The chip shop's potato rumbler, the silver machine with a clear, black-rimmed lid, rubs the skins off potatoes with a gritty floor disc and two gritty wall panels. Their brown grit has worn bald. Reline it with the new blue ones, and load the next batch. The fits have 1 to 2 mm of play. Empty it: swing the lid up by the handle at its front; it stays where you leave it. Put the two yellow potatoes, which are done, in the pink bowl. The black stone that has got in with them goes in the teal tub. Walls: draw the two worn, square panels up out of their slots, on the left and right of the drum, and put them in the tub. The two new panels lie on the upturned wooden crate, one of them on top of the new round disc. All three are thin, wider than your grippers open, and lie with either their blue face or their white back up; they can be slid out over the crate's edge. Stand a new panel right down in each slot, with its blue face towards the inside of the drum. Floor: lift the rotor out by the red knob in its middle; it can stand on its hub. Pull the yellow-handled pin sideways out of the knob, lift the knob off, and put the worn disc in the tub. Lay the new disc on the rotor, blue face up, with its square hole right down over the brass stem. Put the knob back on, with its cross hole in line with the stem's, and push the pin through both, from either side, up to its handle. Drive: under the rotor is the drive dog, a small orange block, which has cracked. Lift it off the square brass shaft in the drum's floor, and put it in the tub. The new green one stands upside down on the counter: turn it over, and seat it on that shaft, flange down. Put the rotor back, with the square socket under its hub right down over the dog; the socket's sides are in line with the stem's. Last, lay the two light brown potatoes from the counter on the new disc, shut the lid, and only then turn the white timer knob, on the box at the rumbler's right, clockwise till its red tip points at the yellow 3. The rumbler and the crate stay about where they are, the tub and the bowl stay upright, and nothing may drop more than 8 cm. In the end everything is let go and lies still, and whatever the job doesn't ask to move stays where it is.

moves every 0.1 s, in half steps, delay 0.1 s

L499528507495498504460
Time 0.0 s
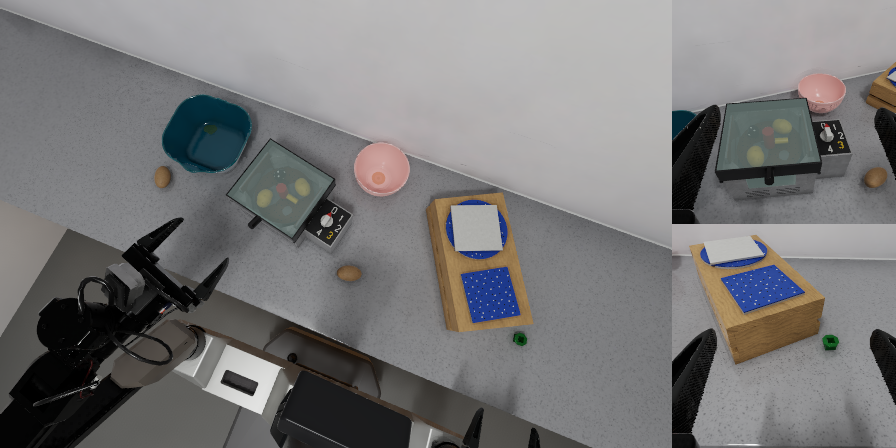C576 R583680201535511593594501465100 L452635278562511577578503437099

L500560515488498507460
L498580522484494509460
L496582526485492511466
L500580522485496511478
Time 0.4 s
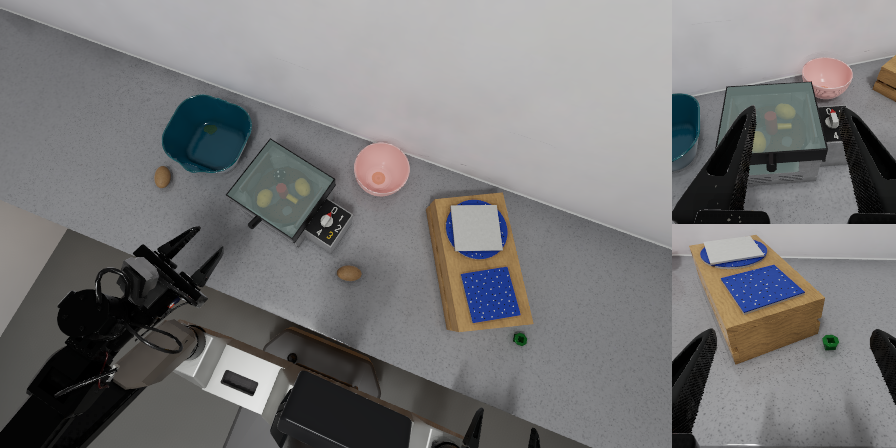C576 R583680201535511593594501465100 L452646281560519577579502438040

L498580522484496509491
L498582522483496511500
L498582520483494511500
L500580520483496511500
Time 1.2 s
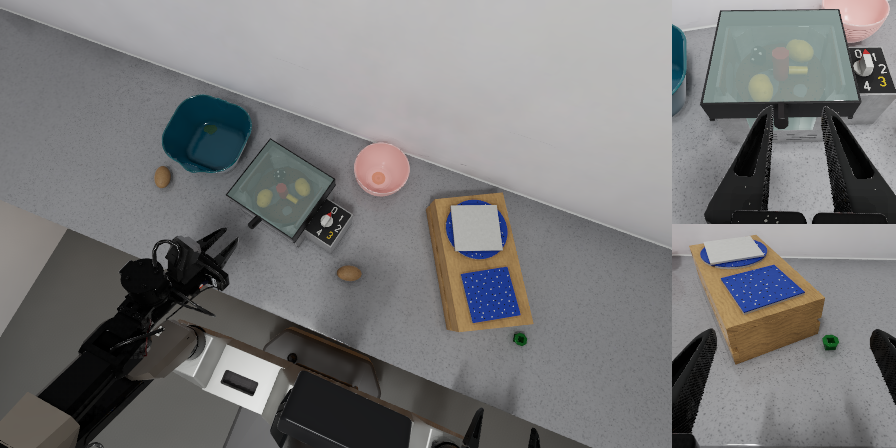C576 R583680201535511593594501465100 L451673289553539576582500443032

L500560511488498507500
L499550509490498506500
L500540504492500506500
L500532504491500504500
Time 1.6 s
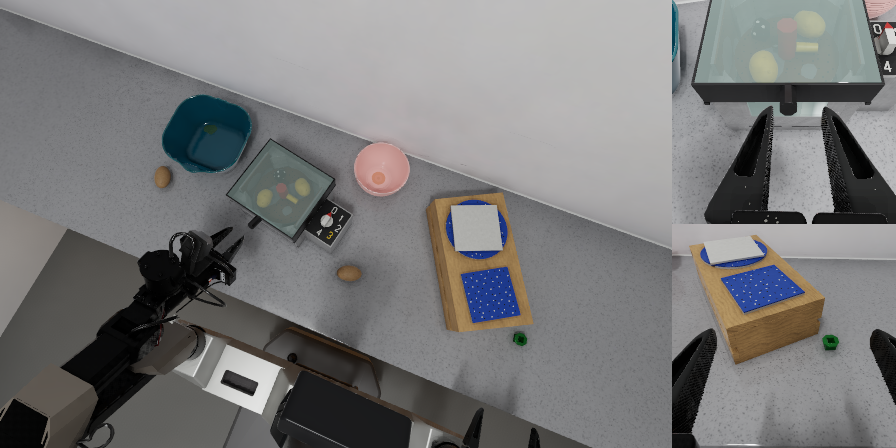C576 R583680201535511593594501465100 L451681291551544574583500443032

L499528503493498503500
L499524503495498504500
L501524502495500504500
L501522502
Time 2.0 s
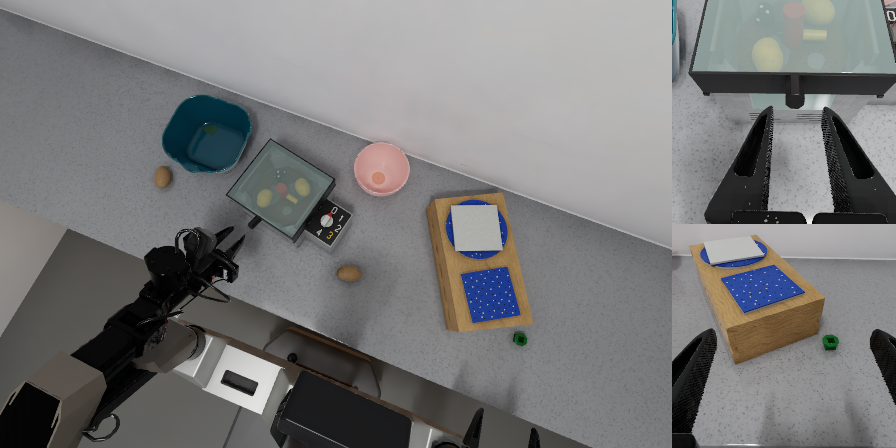C576 R583680201535511593594501465100 L451685292548547574583500445032

L501524502494500502500
L502520499494500502500
L501512497
L501508497
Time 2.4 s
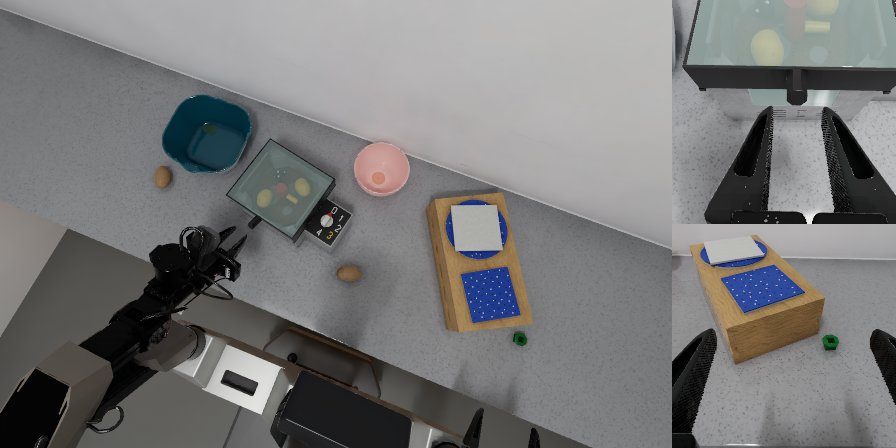C576 R583680201535511593594501465100 L451687293548549573583500445032

L501506497
L501506497
L501504497
L501504497
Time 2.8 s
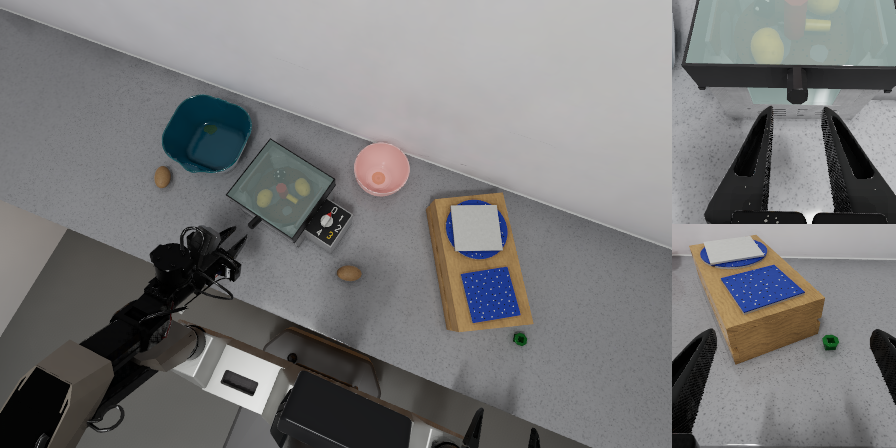C576 R583680201535511593594501465100 L451688292548549573583500445032

hold
hold
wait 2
L506514510
L515528520
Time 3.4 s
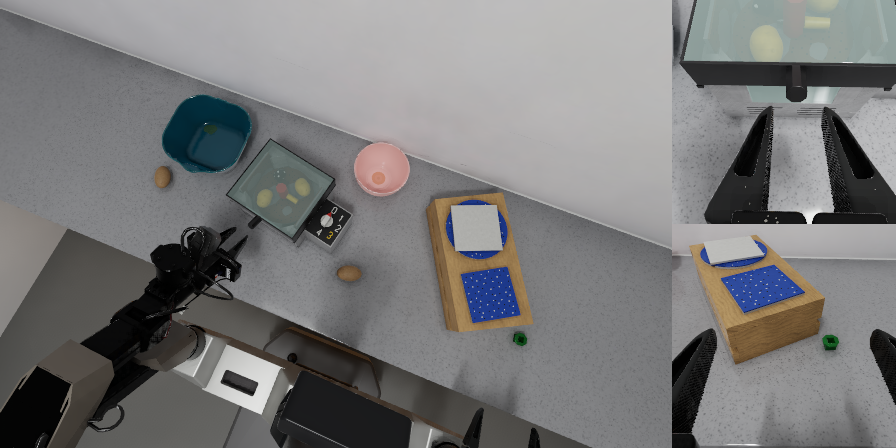C576 R583680201535511593594501465100 L451688293548548573583500445032

L518542523
L518546523493502505500
L518540523493500505500
L517534525
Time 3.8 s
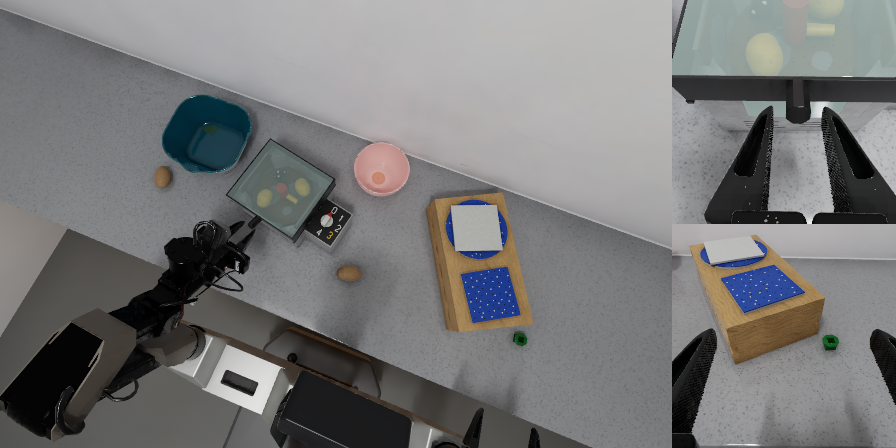C576 R583680201535511593594501465100 L455693298547548573584501445032

L512522512
L504514505
L501506502497500499468
L500500500499500498468
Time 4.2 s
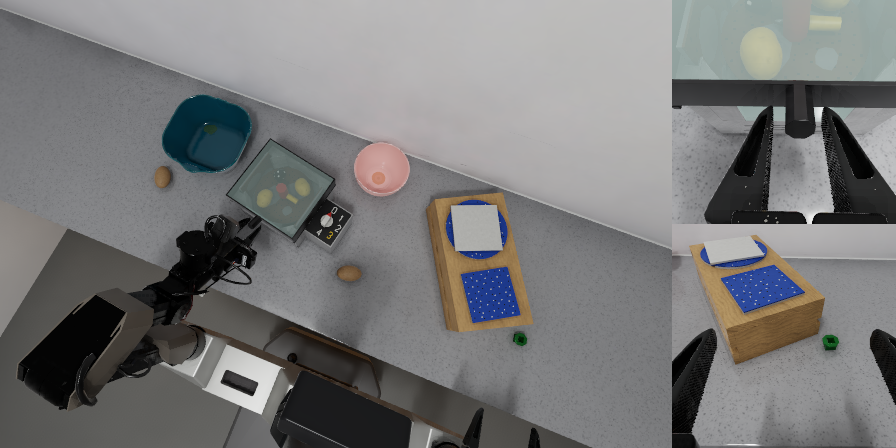C576 R583680201535511593594501465100 L456696300547550572583501445017

L500498500502500499483
L500498500502500499484
L500500500500500500484
L500500500500500500484
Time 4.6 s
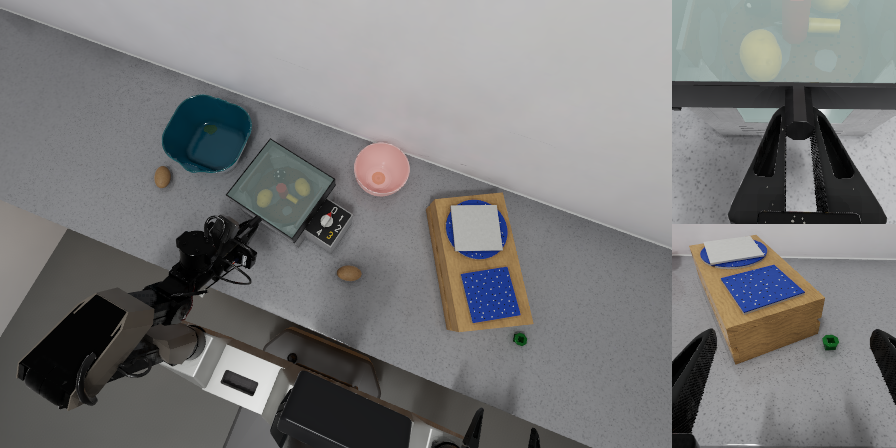C576 R583680201535511593594501465100 L456696300547550572583501445016

L505470507494500502490
L508440514490500506490
L518408527490500508490
L527386539493500505490
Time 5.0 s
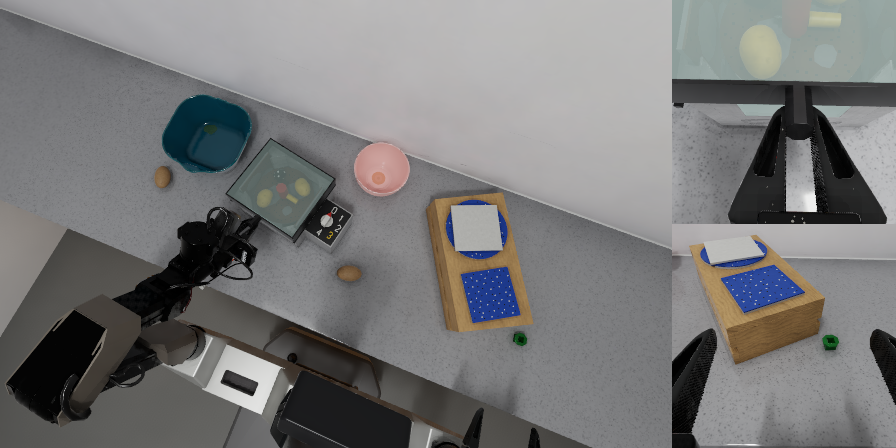C576 R583680201535511593594501465100 L456692300543563565583500445016

L537378552497502503490
L545374566501502502490
L551384576499502503490
L554398584497500503490
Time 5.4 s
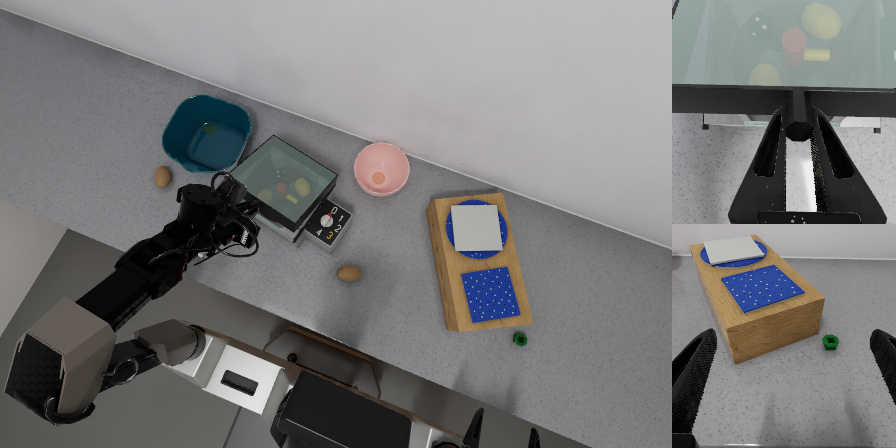C576 R583680201535511593594501465100 L461674308538572558584500445016

L557418585499500503490
L557434585500502500490
L556450583508502494490
L556460583517500489490
